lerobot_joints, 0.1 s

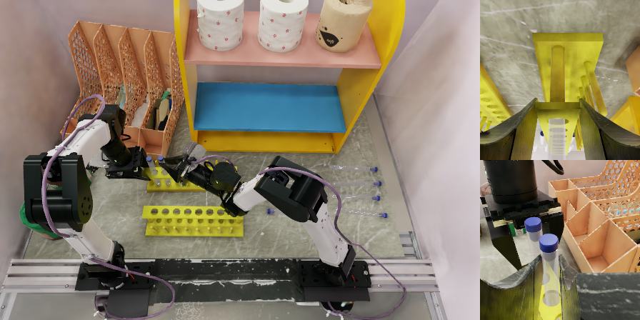R joints 58 126 58 80 -7 2, 287 182 149, 42 88 21, 90 -43 0, 13. L joints 0 96 66 -60 8 -90, 289 251 79, -1 -13 -99, 100 2 -1, 37. Camera -187 2 942, 52 -4 -85, -2 -100 4
{"right_j1.pos": 57.6, "right_j2.pos": 126.2, "right_j3.pos": 57.5, "right_j4.pos": 80.1, "right_j5.pos": -7.4, "right_j6.pos": 2.0, "right_grip.pos": 15, "left_j1.pos": -0.3, "left_j2.pos": 95.8, "left_j3.pos": 65.7, "left_j4.pos": -60.1, "left_j5.pos": 7.7, "left_j6.pos": -90.2, "left_grip.pos": 41}

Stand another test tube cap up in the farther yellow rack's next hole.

{"right_j1.pos": 57.4, "right_j2.pos": 125.7, "right_j3.pos": 57.3, "right_j4.pos": 78.6, "right_j5.pos": -7.6, "right_j6.pos": 2.0, "right_grip.pos": 43, "left_j1.pos": -0.3, "left_j2.pos": 95.8, "left_j3.pos": 65.7, "left_j4.pos": -60.1, "left_j5.pos": 7.7, "left_j6.pos": -90.2, "left_grip.pos": 20}
